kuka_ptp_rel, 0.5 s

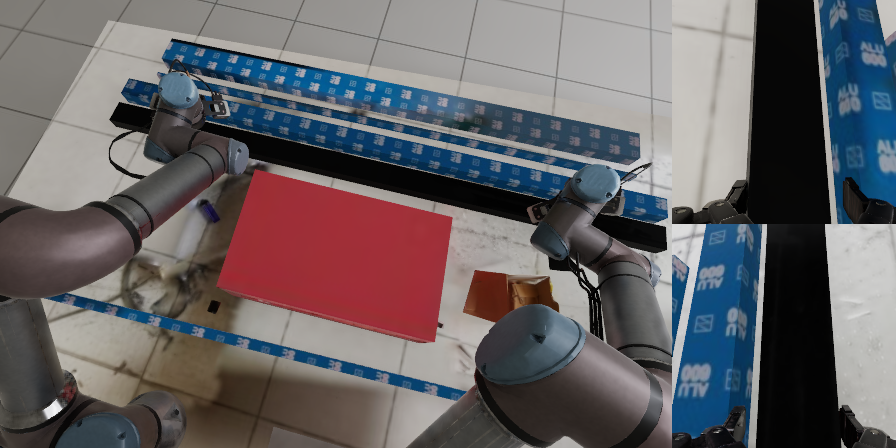R joints 70 -45 80 -146 -102 -111, 783 -527 38, 25 -30 -92, -97 -3 -26, 77. L joints 89 -49 86 -142 -71 89, 754 529 40, 24 32 -92, 97 2 26, 77. Camera 277 -36 938, 32 9 -94, 28 -96 0

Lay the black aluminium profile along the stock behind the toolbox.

R: PTP_REL {A1 0.22, A2 1.20, A3 -2.42, A4 1.09, A5 0.15, A6 0.22}
R: GRIP(76.9)
L: PTP_REL {A1 0.09, A2 1.25, A3 -2.29, A4 0.84, A5 -0.08, A6 0.12}
L: GRIP(76.9)
